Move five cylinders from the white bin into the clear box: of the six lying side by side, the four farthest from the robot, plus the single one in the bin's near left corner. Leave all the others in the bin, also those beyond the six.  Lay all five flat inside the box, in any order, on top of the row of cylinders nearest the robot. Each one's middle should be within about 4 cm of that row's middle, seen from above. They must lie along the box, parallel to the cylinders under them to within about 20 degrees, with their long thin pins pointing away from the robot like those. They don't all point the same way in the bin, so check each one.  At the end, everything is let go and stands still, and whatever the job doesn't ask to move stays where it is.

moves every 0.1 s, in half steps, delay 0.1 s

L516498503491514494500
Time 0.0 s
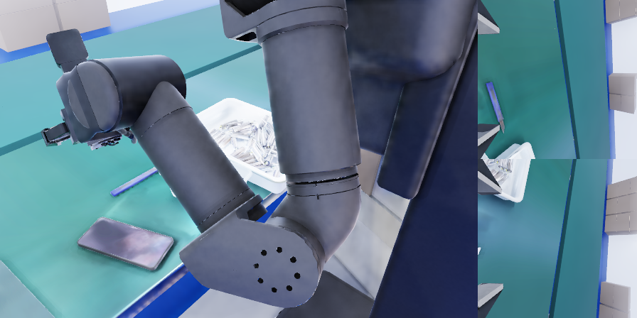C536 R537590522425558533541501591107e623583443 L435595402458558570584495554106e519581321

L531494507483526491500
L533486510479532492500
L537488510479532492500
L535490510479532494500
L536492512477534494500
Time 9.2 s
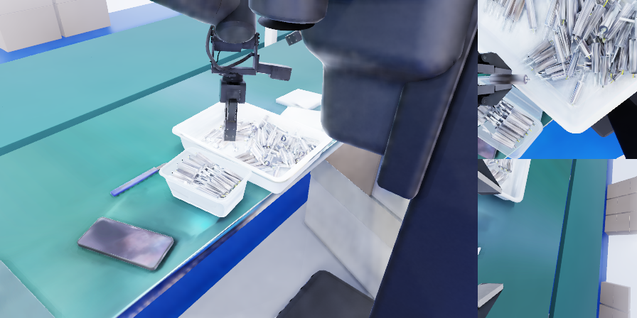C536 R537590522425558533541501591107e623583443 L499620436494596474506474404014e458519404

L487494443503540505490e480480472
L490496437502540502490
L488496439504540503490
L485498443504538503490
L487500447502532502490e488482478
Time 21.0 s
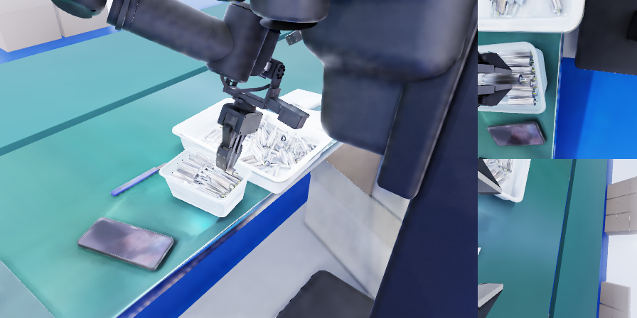C536 R537590522425558533541501591107e623583443 L497622412470592476450463422014e452526393

L500526500
L500522498
L500514498e501524492
L500510498e500522490
L502506498500498500514
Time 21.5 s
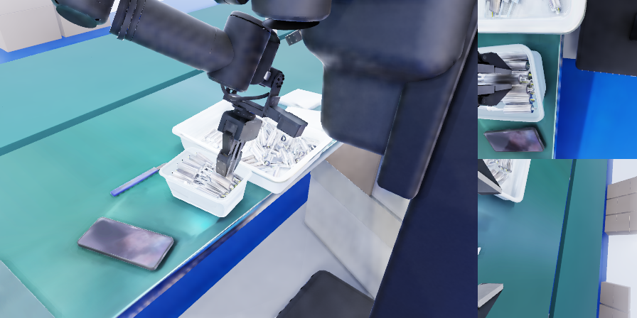C536 R537590522425558533541501591107e623583443 L497626412470592476449463422014e452529394

L502502500500500502506
hold
hold
hold
hold
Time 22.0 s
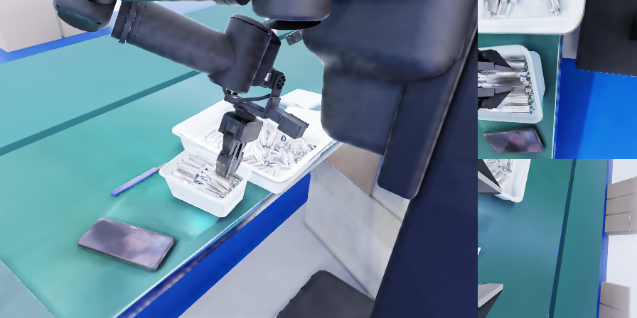C536 R537590522425558533541501591107e623583443 L497627412469592476450463422020e453530393

hold
L501480506498488500500
L504460513498476498500
L509462532498468498500
L511472540498466498500
L514484549498464498500
L516490549497462495500
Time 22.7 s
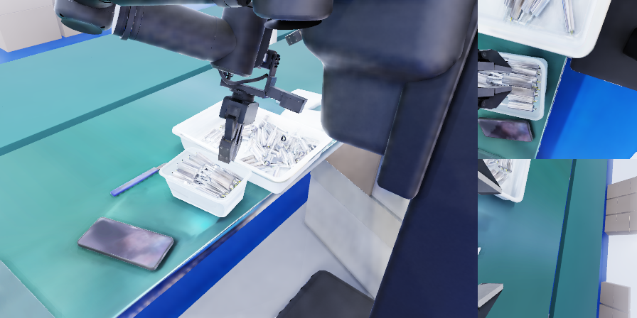C536 R537590522425558533541501591107e623583443 L498620417477591466469461413020e453531393

L516496551497462495500
L516498551499462496500e518512525
L516500551499464496500e520512528
L513502555498464498500
L513508553497462495500
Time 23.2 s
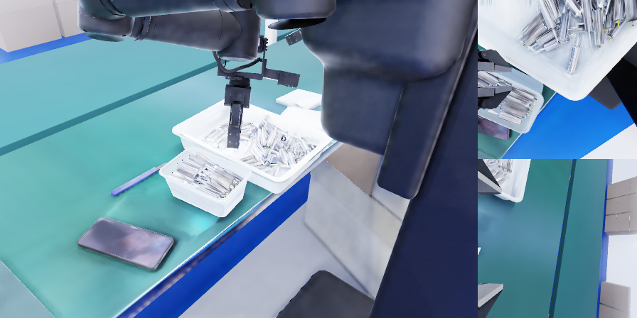C536 R537590522425558533541501591107e623583443 L501619429493591459498458409020e457536398

L514510551497462493500
L512514551499462496500
L512518551499464496500
L512528547499464494500
L511532542499464494500
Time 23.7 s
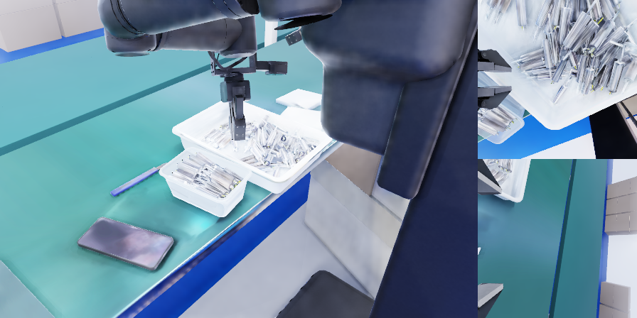C536 R537590522425558533541501591107e623583443 L504623441510590457526456414019e462544402

L508522526499476496500e518516511
L508522514500486498500e513512506
L503524509500490498500
L506528503500490498500
L505522505500492498500
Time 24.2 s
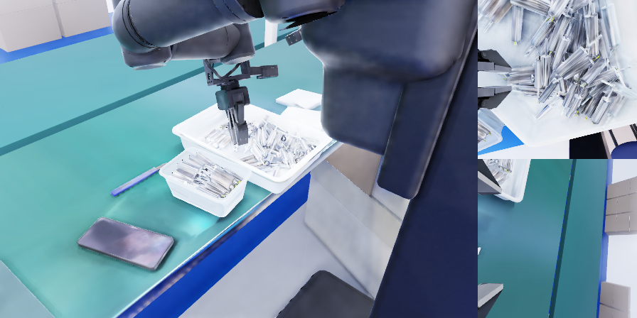C536 R537590522425558533541501591107e623583443 L506630446520589459540454420019e467549403

L506516503500494498500
L505512505
L506512503500496498500
L504512503
L504510503500496498500
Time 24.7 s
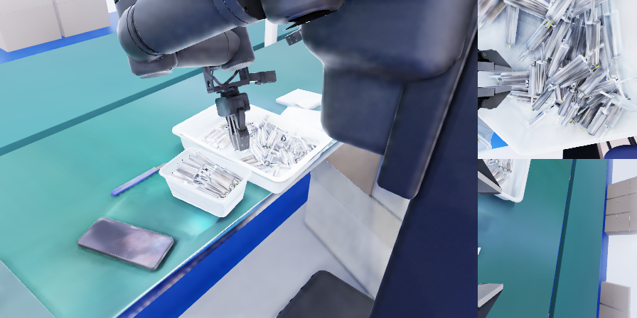C536 R537590522425558533541501591107e623583443 L506634446522589460543454422019e468552402

L503510505500496500500
L504506503
hold
hold
hold
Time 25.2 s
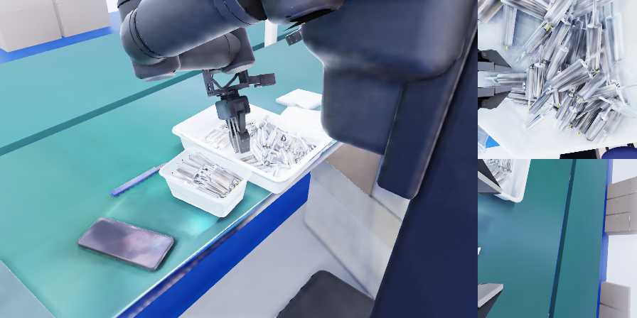C536 R537590522425558533541501591107e623583443 L507636446523589460545454423019e469554402

hold
L503512496
L503522492500498498500
L504524490
L502522490
L503516494
L501512494
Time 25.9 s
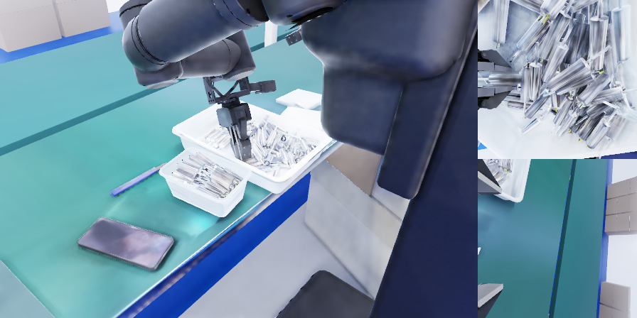C536 R537590522425558533541501591107e623583443 L508640445524589460545454424019e470556401

L499506496
L498504498
L500502500500500500481
L500502500500500500481e503510494
L500502500500500500487e503510494
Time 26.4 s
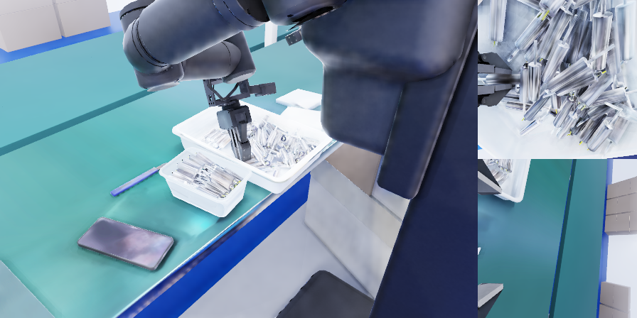C536 R537590522425558533541501591107e623583443 L508641444524589460545454424014e470557401

L500502498500500500487
L500502498500500500487
L496498501501514506490
L489494502502526511490
L485494504504534513490
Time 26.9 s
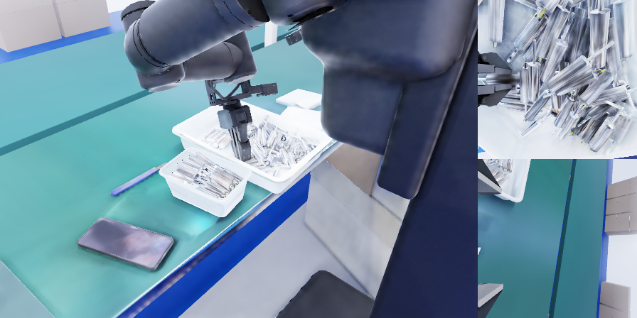C536 R537590522425558533541501591107e623583443 L508641445520589460542455421014e471557401

L481494503506534513490
L483494503508534514490
L481494503508534514490
L481494503508534514490
L481494503508534514490e492492497
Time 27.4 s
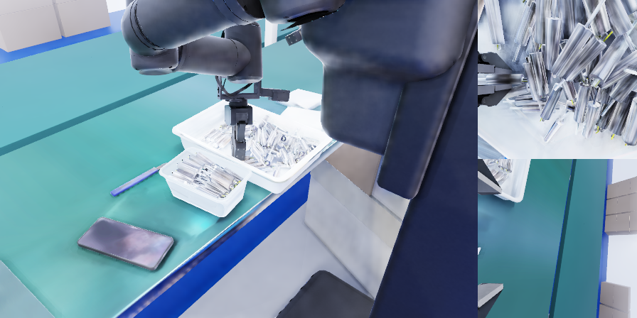C536 R537590522425558533541501591107e623583443 L504640445499592462521463410014e469551404

L487462506511530508490e479482490
L497432506512524502490
L495418503514528500490
L495422495512534500490
L493440472510536500490
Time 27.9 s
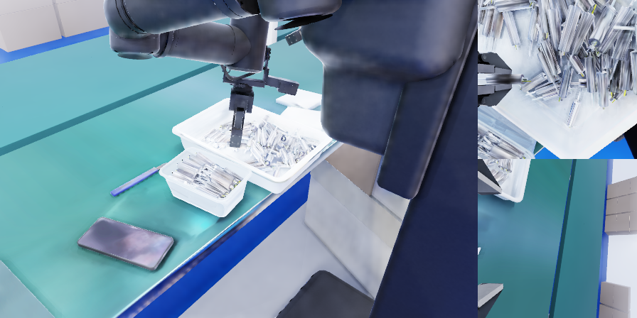C536 R537590522425558533541501591107e623583443 L502629445487595473498473404014e463543402

L493454456510538500490
L492470440508538499490
L493478434506538499490
L493488456504522499490
L493492460504520499490
